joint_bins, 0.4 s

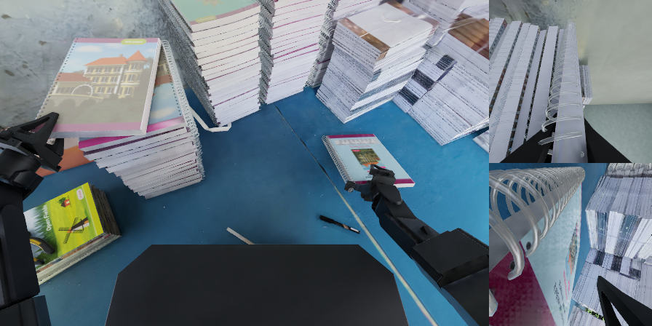R joints -13 26 28 -36 50 -17 3, 561 -421 98, 86 -17 -47, 48 -3 88, 66. L joints -7 -20 31 99 111 11 -42, 516 414 434, 96 -28 2, -2 -2 100, 20. Torso joints 318. Base. Camera 218 27 784, 49 0 -87, 0 -100 0

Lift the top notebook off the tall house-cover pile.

115 121 129 157 120 141 109 179 128 128 127 130 129 131 128 0 128 128 128 128
